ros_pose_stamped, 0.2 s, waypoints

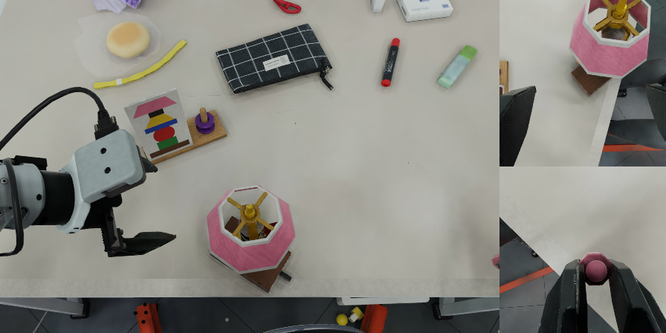R 149 -367 80, 39 30 -87, 61 -79 0, 21. L 249 111 253, 13 -70 -70, -98 -18 0, 82. Camera 76 32 671, 43 -7 -90, -15 -99 0
right_pose: {position: {x: 0.1494, y: -0.3669, z: 0.0801}, orientation: {x: -0.916, y: -0.310, z: -0.243, w: 0.081}}
right_gripper: {position: 0.0209}
left_pose: {position: {x: 0.2493, y: 0.1114, z: 0.2532}, orientation: {x: 0.709, y: -0.590, z: 0.298, w: 0.245}}
left_gripper: {position: 0.0822}

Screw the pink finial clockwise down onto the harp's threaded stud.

right_pose: {position: {x: 0.1524, y: -0.3667, z: 0.0810}, orientation: {x: -0.914, y: -0.309, z: -0.249, w: 0.083}}
right_gripper: {position: 0.0000}
left_pose: {position: {x: 0.2491, y: 0.1114, z: 0.2530}, orientation: {x: 0.711, y: -0.589, z: 0.299, w: 0.243}}
left_gripper: {position: 0.0828}
